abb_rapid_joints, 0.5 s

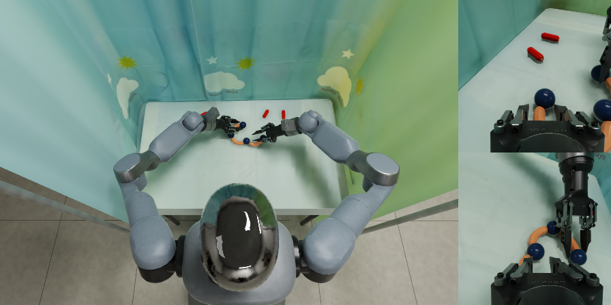R joints 10 46 -65 69 34 15 -46, 556 -87 50, 10 74 -66, 95 13 29, 26. L joints 0 -62 51 -59 -47 15 34, 643 -20 13, 30 -71 -64, -92 -39 0, 41. Camera -33 7 1215, 40 2 -92, 1 -100 -2
T_ROB_R: MoveAbsJ [10.1,45.8,-65.4,69.0,34.4,15.3,-46.1], vmax, fine, tool0;
T_ROB_R: g_MoveTo 26.2;
T_ROB_L: MoveAbsJ [-0.3,-62.3,50.8,-58.7,-47.3,14.8,33.7], vmax, fine, tool0;
T_ROB_L: g_MoveTo 41.0;

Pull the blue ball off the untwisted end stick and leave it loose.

T_ROB_R: MoveAbsJ [5.6,53.1,-58.3,54.8,48.9,10.0,-52.8], vmax, fine, tool0;
T_ROB_L: MoveAbsJ [-3.0,-60.8,52.4,-60.4,-46.2,19.9,35.2], vmax, fine, tool0;
T_ROB_L: g_MoveTo 40.6;
